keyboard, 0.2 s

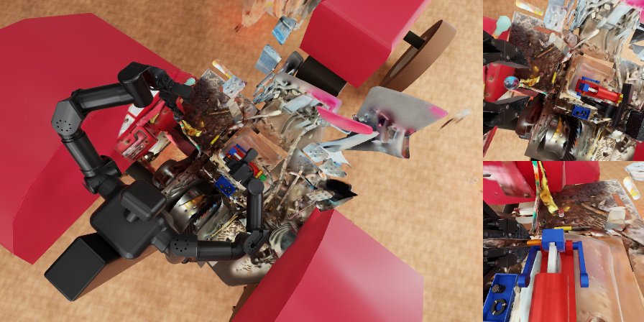R -83 1397 220, -36 87 35, 62 50 -60, 11. L -256 1097 411, 21 97 -13, -42 -3 -91, 52. Camera 1586, 0 99 15, 100 0 0

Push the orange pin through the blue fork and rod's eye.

R> d3 w3 x11
